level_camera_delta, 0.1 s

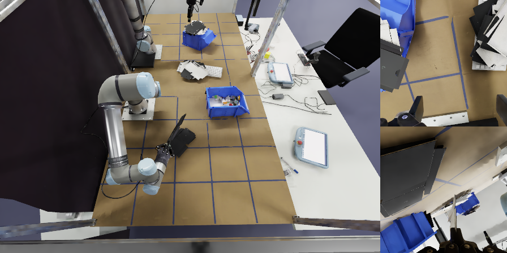R -149 889 385, 17 32 93, -82 -48 32, 1. L -8 649 1391, -9 100 3, -16 2 -99, 87. Camera 1018, -1 87 49, 100 1 0

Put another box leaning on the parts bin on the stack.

R501500501506511532499
